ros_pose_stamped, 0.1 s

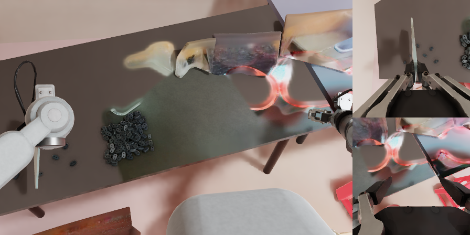R 546 -444 131, 63 -13 -77, -20 -98 1, 100. L 487 418 209, 32 40 -86, 15 -92 -37, 5. Camera -8 69 1098, 51 -4 -86, -7 -100 0
right_pose: {position: {x: 0.5457, y: -0.4441, z: 0.1306}, orientation: {x: 0.935, y: -0.092, z: 0.340, w: 0.037}}
right_gripper: {position: 0.1004}
left_pose: {position: {x: 0.4867, y: 0.4175, z: 0.2085}, orientation: {x: -0.963, y: -0.041, z: -0.175, w: 0.200}}
left_gripper: {position: 0.0049}

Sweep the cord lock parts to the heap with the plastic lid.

right_pose: {position: {x: 0.5457, y: -0.4441, z: 0.1305}, orientation: {x: 0.935, y: -0.093, z: 0.340, w: 0.037}}
left_pose: {position: {x: 0.4825, y: 0.4475, z: 0.2065}, orientation: {x: -0.953, y: -0.032, z: -0.176, w: 0.246}}
left_gripper: {position: 0.0000}
